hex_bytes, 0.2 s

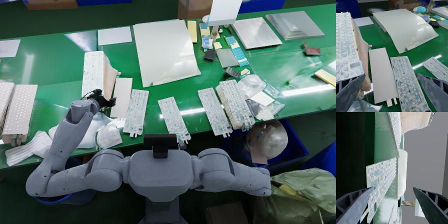R 91 1159 467, -32 19 93, -7 -98 18, 62. L -313 934 641, 22 60 77, 97 -3 -25, 83. Camera 1216, 2 86 51, 100 -2 0

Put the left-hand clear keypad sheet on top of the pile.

8026907F161B7CC8025E9800800800800800800000
